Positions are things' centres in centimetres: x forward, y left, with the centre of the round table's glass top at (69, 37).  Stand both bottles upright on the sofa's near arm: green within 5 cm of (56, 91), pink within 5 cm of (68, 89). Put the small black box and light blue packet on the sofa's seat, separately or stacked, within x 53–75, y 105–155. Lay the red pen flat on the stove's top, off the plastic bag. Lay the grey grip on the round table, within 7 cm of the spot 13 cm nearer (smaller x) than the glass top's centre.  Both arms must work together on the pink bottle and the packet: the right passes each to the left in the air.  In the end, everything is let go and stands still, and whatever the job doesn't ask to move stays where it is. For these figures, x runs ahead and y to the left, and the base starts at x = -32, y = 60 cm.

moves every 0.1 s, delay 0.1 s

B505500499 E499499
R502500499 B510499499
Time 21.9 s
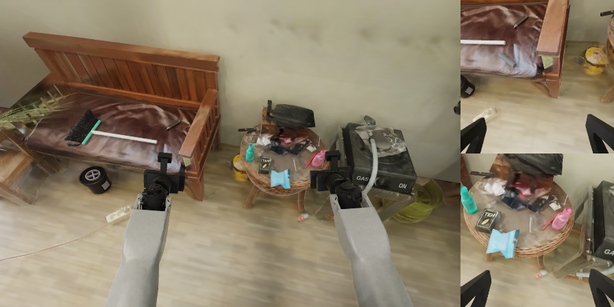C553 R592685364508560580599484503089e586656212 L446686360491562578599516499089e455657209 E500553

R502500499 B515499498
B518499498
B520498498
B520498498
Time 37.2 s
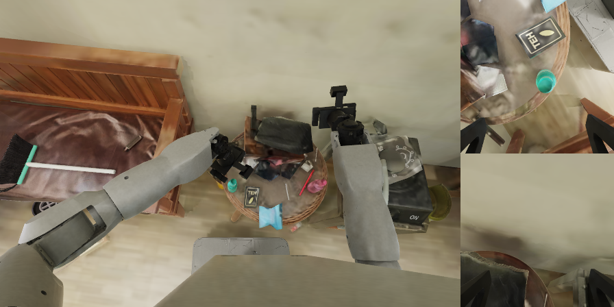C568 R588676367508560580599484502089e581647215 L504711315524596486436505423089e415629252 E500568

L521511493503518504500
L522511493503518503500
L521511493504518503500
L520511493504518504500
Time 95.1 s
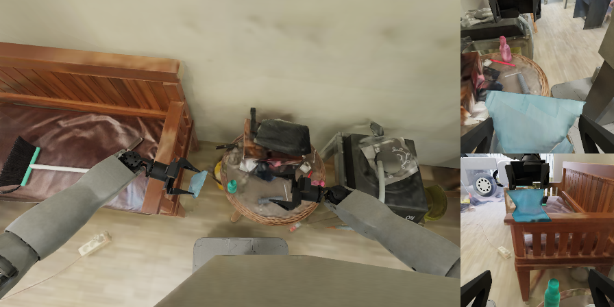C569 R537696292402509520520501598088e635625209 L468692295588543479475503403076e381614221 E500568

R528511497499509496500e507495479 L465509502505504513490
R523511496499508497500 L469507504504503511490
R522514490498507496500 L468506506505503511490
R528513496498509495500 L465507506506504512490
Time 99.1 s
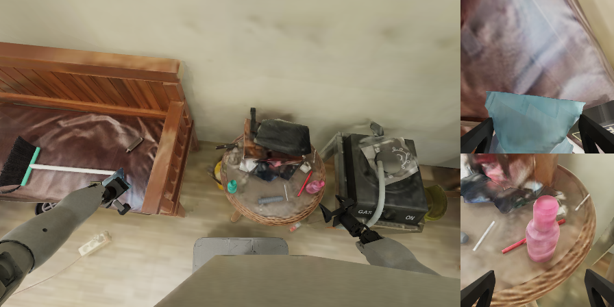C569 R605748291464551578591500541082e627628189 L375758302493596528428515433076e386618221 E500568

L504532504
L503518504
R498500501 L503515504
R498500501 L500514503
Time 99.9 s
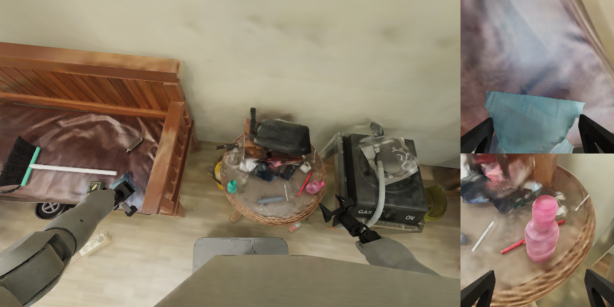C569 R605747291464550579591500542082e627629190 L376771302494596528428515432076e401629229 E500568

L501508503
L499508502
L499509502
L501508502
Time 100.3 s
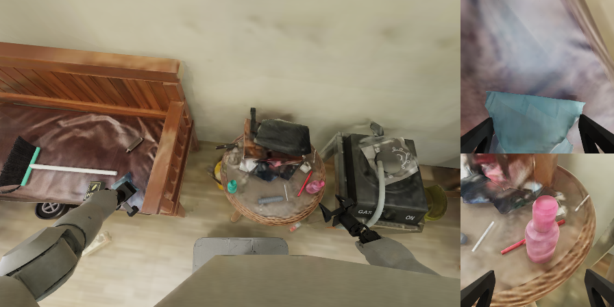C569 R604747291464550579591500542082e627629190 L375774302493596528428515432076e405631232 E500568

L503505503
R500502499 L502503502
L503502501
R500502500 L503502501
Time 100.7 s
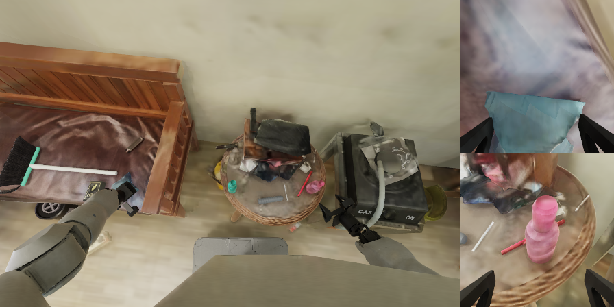C569 R604747291464550579591500542082e627629190 L375775303493596528428515432076e408632234 E500568

R501502500 L501502500
R500502500 L500502501
R500502500 L501502500
R500502500 L502502500
R500502500 L500502499
R501502500
R500502500
R500502500 L499502500
R500502500 L499502500
R500502500 L500502500
L501502500
R500502499 L499502500
R500502500 L499502500
R500502500 L500502500
R500502500 L501502500
R500502500 L501502500
R500502500 L500502500
L499502500
R500502500 L500502500
R500502500 L501502500
R500502499 L501502500
R497506508 L500502499501500501515
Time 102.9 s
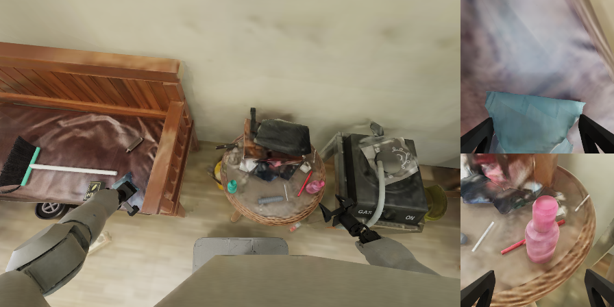C569 R604747291464550579591500542082e626629191 L376775303493596529428515432076e408632234 E500568

R495510516 L499502499501500501515
R490514526 L499502500500500500512
R487515531 L497502499
R485516531 L499493497
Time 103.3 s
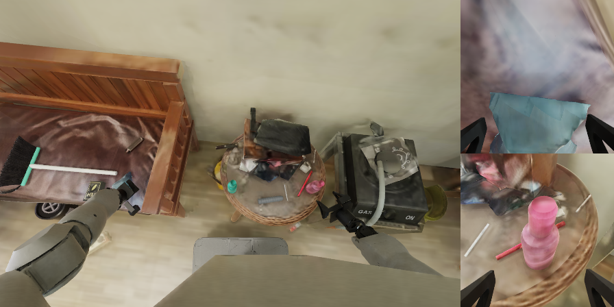C569 R602752298464550579591500542082e621633196 L376775303493596529428515432089e406631232 E500568

R486516529 L501485495
R488514525 L500475493
R490512522 L487470488
R493509516 L487465491498498500500
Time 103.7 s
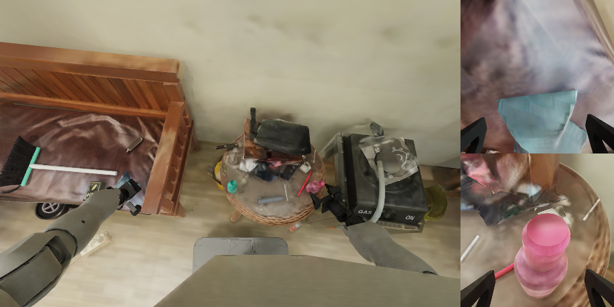C569 R598757307464550579591500541082e614638205 L380767302494596528427516433089e396626226 E500568

R494507512 L492463495497496499500
R497504507 L496475499498498499500
R499502503500499500460 L497475502497497497500
R500502500500499500460 L500471504494493495500
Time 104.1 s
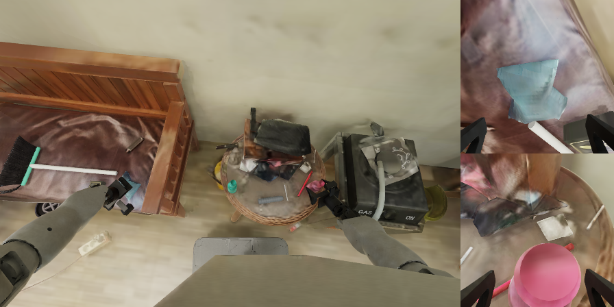C569 R596758312464549579591500541068e610640209 L377755301494597524431513429089e384617220 E500568

R500502499500500499470 L503476505496495495500
R501502499500500499487 L493474505495493496500
R501503499499500500487 L494470504491490494500
R500503499499500500487 L498478505494493495500
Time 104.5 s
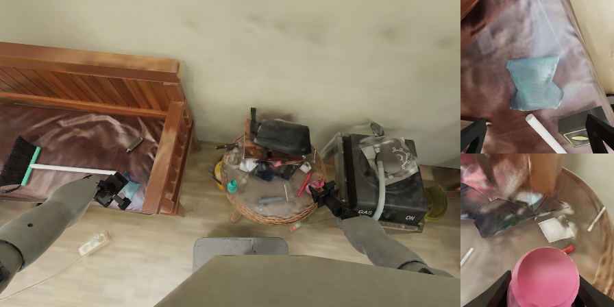C569 R596758311464549579591500542051e610640209 L379744301501599513442511419089e379612219 E500568

R500502500 L499477506496494496500
R501502500 L503472503493491493500
R501495499 L513468502492488489500
R500487500 L511467502492488491500
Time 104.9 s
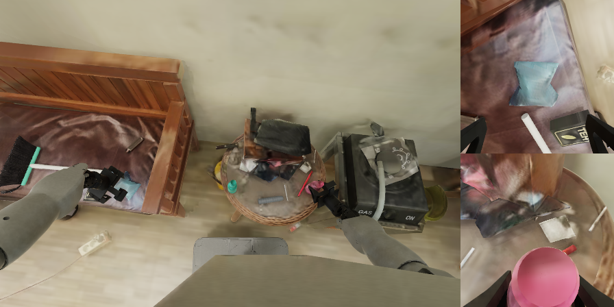C569 R595757311464550579591500542051e612639208 L382733303510599504454509412089e375607219 E500568

R500476500 L514469497492489491500
R501471499 L520472495493489490500
R497465500 L522474493493489489500
R493463499 L522473493493489489500
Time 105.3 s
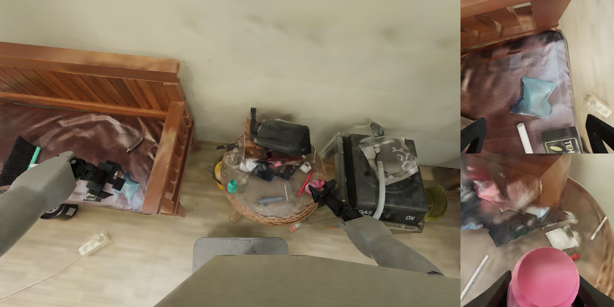C569 R593747310463550578591500542051e620635200 L390720302525597497470504405089e371602217 E500568

R485464499e518488477 L517477494495490491500
R482466499e513491479 L512482495496492493500
R484473499 L508488494497494495500
R482478496 L507491496498496496500
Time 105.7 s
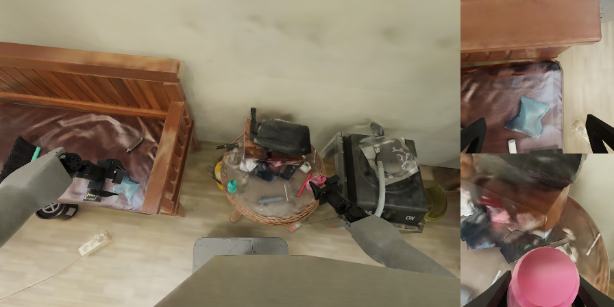C569 R587733310464550579591501542051e626630193 L396712301537593495483501402089e369598215 E500568

R486481498 L506493497498497497500
R490483500 L504495498498497497500
R493485501 L503496499499497498500
R497490502 L501498499
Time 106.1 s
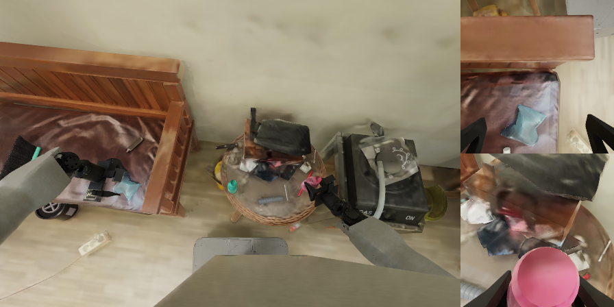C569 R580727308463551578591501542051e629627189 L399709300541591494487500401089e368597215 E500568

R498491503
R499492503
R498491503
R498493503
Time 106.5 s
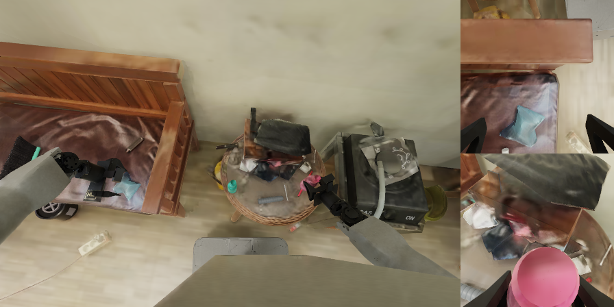C569 R579724308463550578591501542051e630626189 L399708300541591494487500401089e368596214 E500568

R498494503
R498493503
R500494503
R501497503
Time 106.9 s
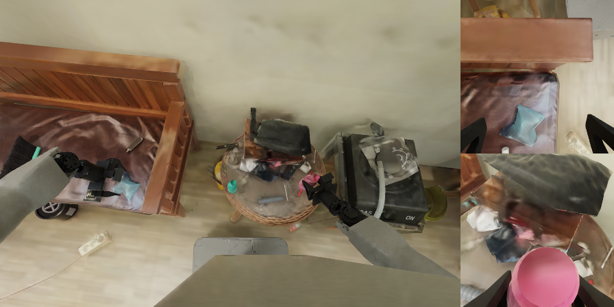C569 R577722308463550578591501542051e631626188 L399708300541591495487500401089e367596214 E500568

R503499503
R503499503
R503499504
R503499504
R502500503
hold
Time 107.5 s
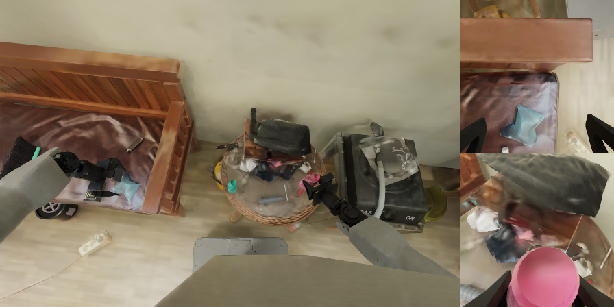C569 R578721308463550578591501542051e631625188 L399708300541591495487500401089e367596214 E500568

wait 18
R492494499500496500490 L511500499499500496500
R484486498500492500490 L522499499499499493500
R476478498501487500490 L532498499499499491500
R474476498501486500490 L538499498499500490500
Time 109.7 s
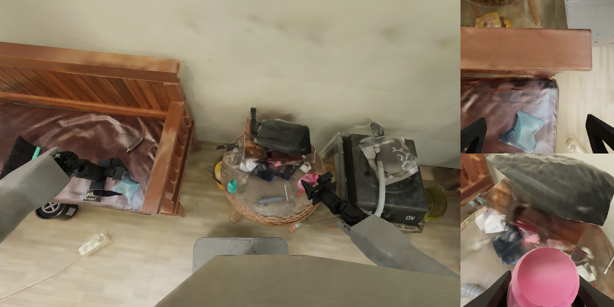C569 R573716308457550575587500550051e633623189 L404706300547588494489499401089e368597214 E500568

R483483500500490500490 L529501497499500493500
R483482500500491500490 L529500498499500493500
R478481497500488500490 L533498498499499491500
R475479496500487501490 L534498499500499491500
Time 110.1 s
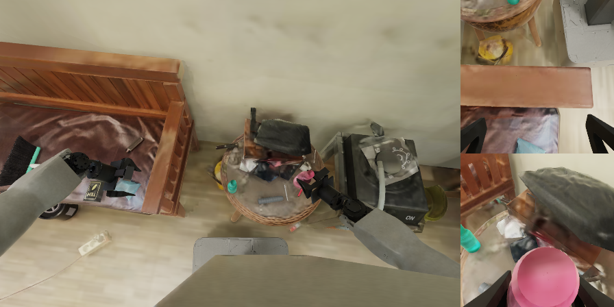C569 R565708307445550567578500563051e638620191 L416705299556582494490499401089e370600214 E500568

R475481499501488500490 L536499498500500490500
R474484499501488500490 L539499497499500489500
R475485499500489500490 L536499497499499490500
R472489497500488500490 L537499497499499491500
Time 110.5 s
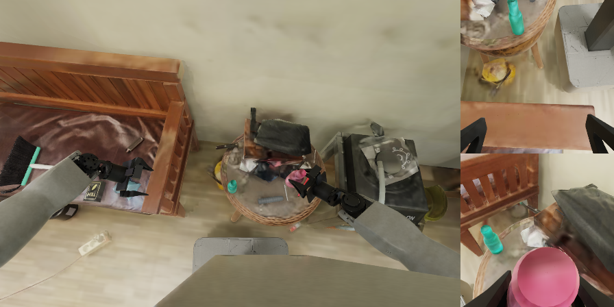C569 R555701306435550558567500575051e640619195 L430703299567574494491500400089e373604213 E500568

R470492496500487500490 L538498497499499490500
R471494497500489501490e493509509 L535498498499500491500
R469495498501489501490e490512510 L537498497499500490500
R463498496500488501490 L538498498499499490500
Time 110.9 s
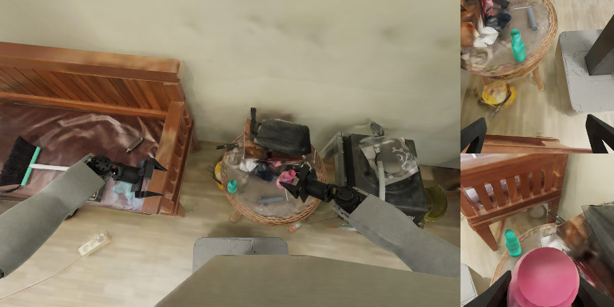C569 R543699303426551544551500586051e639621200 L444701299577564494493499400089e377610212 E500568

R465499496500488501490 L535498498500499490500
R465498498500489501490 L537498497500500490500e517521495
R465499497500488500490 L538498497499499490500e518522495
R467498498501489500490 L537499497499499490500
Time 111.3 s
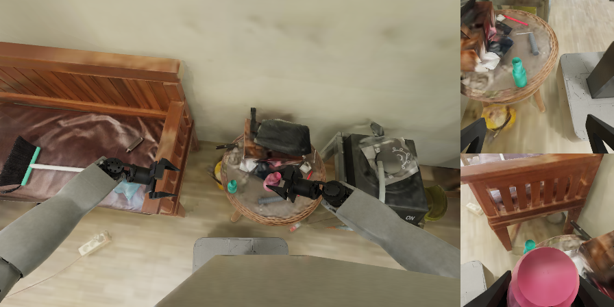C569 R529698300420551531536500593051e634625206 L458699298585553495494500400089e382616212 E500568

R465497498501488501490 L538498497499499490500
R463499496500487501490 L538498497499499490500
R465499496500488501490 L535498498500500491500
R469497499500491501490 L531500497500500492500
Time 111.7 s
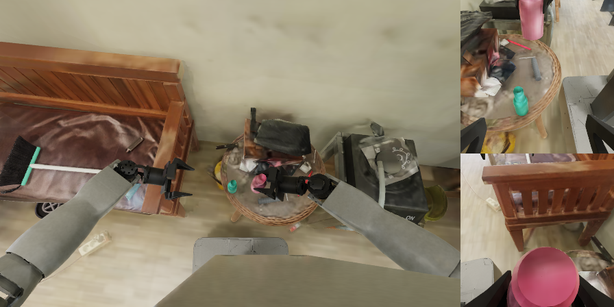C569 R517698298416551517519500598051e629629212 L471697297591542495495500400089e388621211 E500568

R474498498500492501490 L525500498500500493500
R479500498500493501490 L520500499500499494500
R483500499500494501490 L516501499499500496500
R487501499500496501490 L510502499
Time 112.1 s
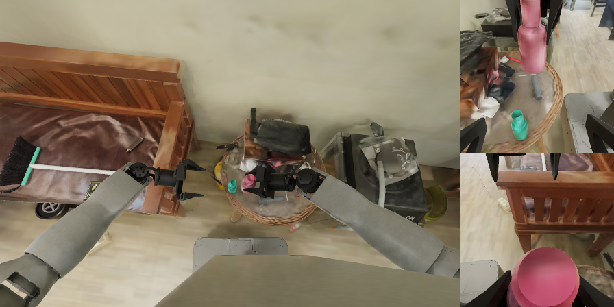C569 R510697297414551510511500599051e626631216 L478696297593535496496500400089e391624211 E500568

R489500499500497501490 L509502499500500498500
R490501498500497500490 L508502500500499498500
R489501497500496500490 L509502500500500497500
R489500498499496501490 L509502500
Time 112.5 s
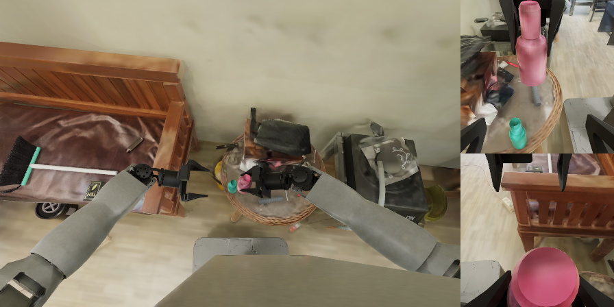C569 R507697297414551506507499600051e623632219 L481696296595532496496500400089e393626210 E500568

R489500499499497501490e491507502 L509502500500500498500
R490500499500497501490e492507502 L509502499500500498500
R492500498 L507502500
R496501498 L504503500
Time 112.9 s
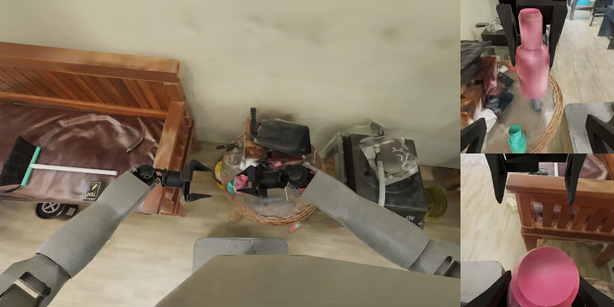C569 R504697296414551503504499600051e622633220 L484696296595531496496500400089e394627210 E500568

R498502498 L501503500
R498502498 L500502500
R498502499 L501502500
R498501500 L501502500
R499501500 L501502500
L500502500
L500502501
L500502501
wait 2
R500502500 L500502499
L500502500
R500502500 L500502500
L500502500
R500502500 L500502500
L500502500
L500502499
L500502499
L500502499
L500502500
L500502500
hold
L500502500
L507507500
L514511501
L523515501
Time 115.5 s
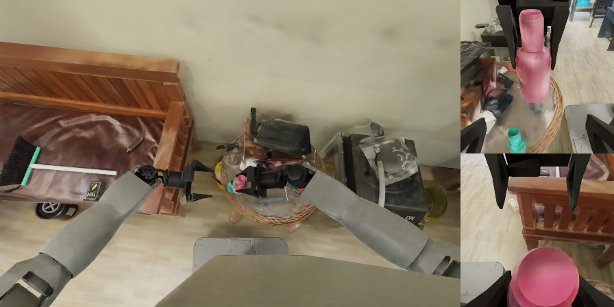C569 R504697296414550503504500600051e621633220 L486697296595530496496499400089e397629211 E500568

R500502500 L528516502
L530514502
L530512502
L518506502
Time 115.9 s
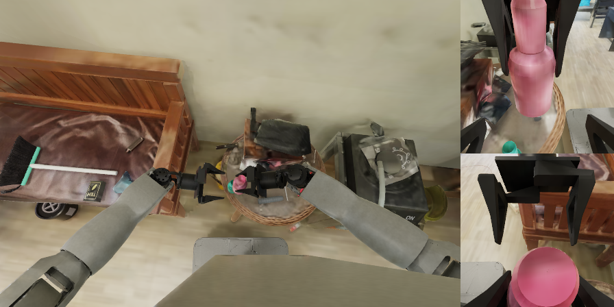C569 R504697296414550503504500600051e621633220 L497703296595530496496500400089e403633212 E500568

L515506502
L515507502
L515508502
L512504501
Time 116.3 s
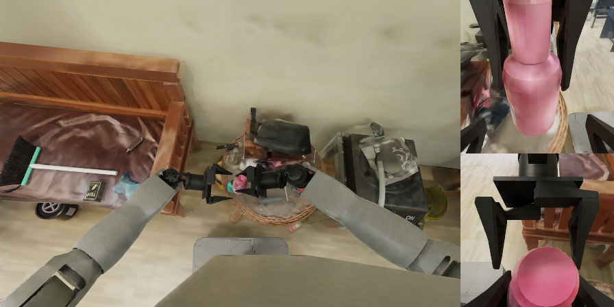C569 R504697296414550503504500600051e621633220 L502705296595530496496500400089e407635213 E500568

L511503501
L508504502
L508505502
L507505502
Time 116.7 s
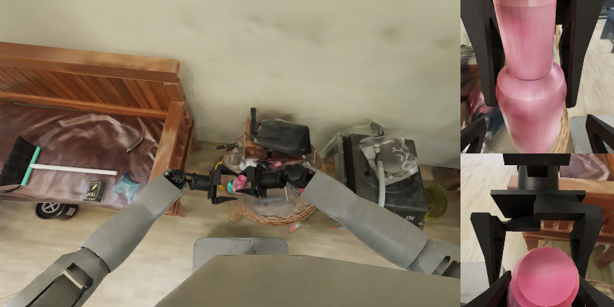C569 R504697296414550503503500600051e621633220 L506705296595530496496500400089e410637214 E500568

L507504501
L507504501
L506504501
L504504501
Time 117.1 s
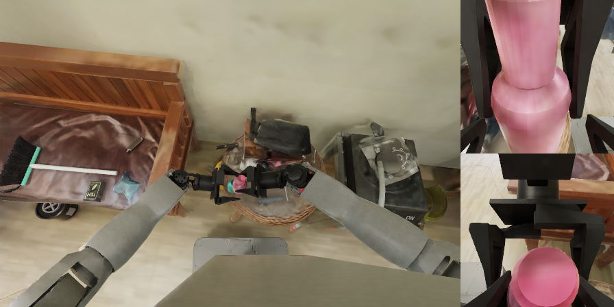C569 R504697296414550503503500600051e621633220 L509706295595529496496500400089e411637214 E500568

L502503502500499500460
L500503502500499500460
L500503501500500500463
L500502501500500500484
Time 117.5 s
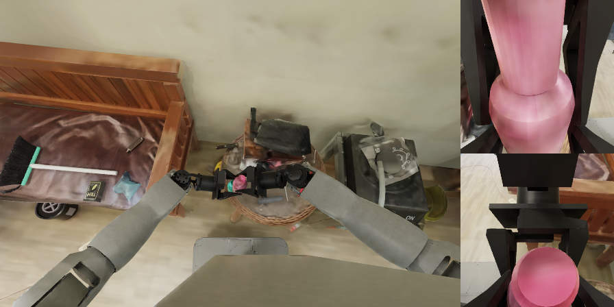C569 R504697296414550503503500600051e621633220 L510706296596529497497500400051e412638214 E500568

L499502501500500500488
L499502501500500500488
L500502500500500500488
L500502500
L500502500
L500502500
L500502500
L500502500
L500502500
L500502500
hold
L500502500
L499502500
L500502500
L500502500
L500502500
L500502500
hold
L500502500
L500502500
L500502500
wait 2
L500502500
hold
L500502500
L500502500
hold
L500502500
hold
R500502500500500500534
R500502500500500500534
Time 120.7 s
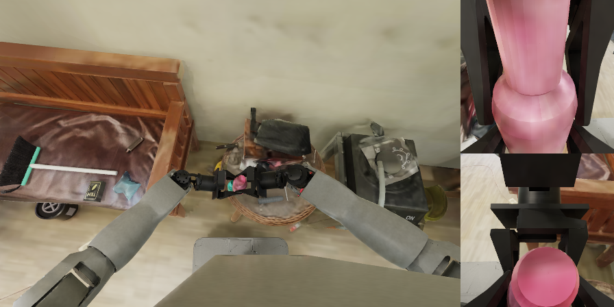C569 R504697296414550503503500600058e621633220 L510706296596529497496500400050e412638214 E500568

R500502500500500500527
R501504500500501499507
R501504499
R501504499
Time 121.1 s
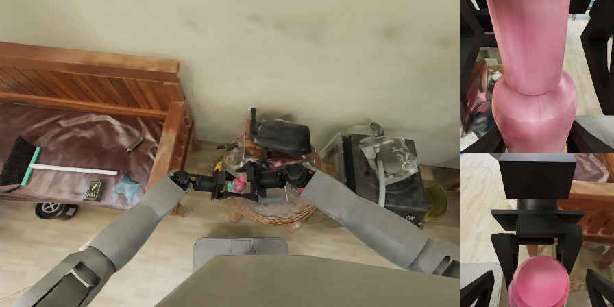C569 R504696297413550503504499600084e621633220 L509708296595531496496499400050e412638214 E500568

R501504499
R502504500
R501503500
R511497500
R522491499
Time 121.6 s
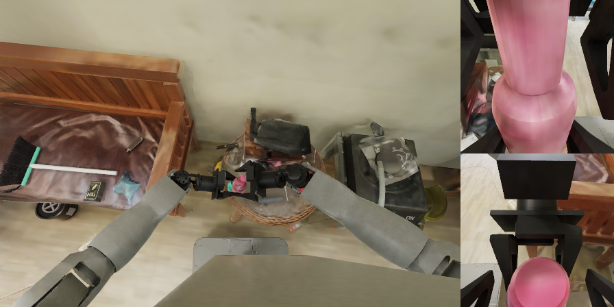C569 R503695296413550503503499600084e623632220 L509707296595530496496499400050e412638214 E500568

R534488499500498497500 L489499501500497500490
R540489500500496495500 L478496502500493500490
R528495501499497496500 L480497501500494500490
R527498503500496495500 L470503499499494502490
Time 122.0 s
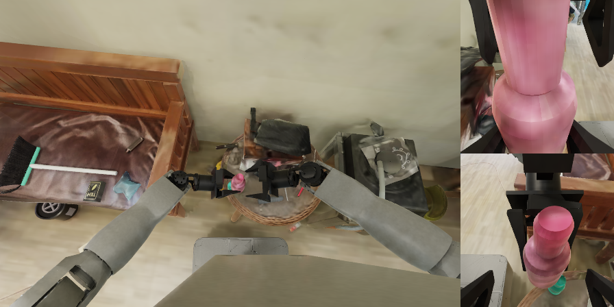C569 R517691295415553499499500600084e631626220 L504705297596529503503500400050e408636210 E500568

R529500503500494493500 L466502503499491502490
R526500503501495494500 L472499504500492500490
R529508507501495492500 L470504502499493501490
R528513506501493491500 L466505506499491501490
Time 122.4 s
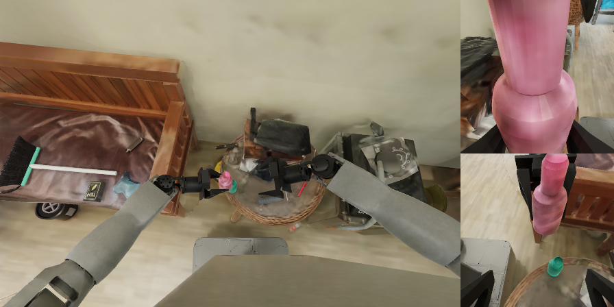C569 R525690297419559494493499600084e636623222 L494704298595530512512500401050e403633206 E500568

R526514505501492491500 L464504509500489501490
R527514509502492491500 L464506508500490501490
R529517509502492491500 L463509509499490501490
R528518509502492492500 L465510510499490501490
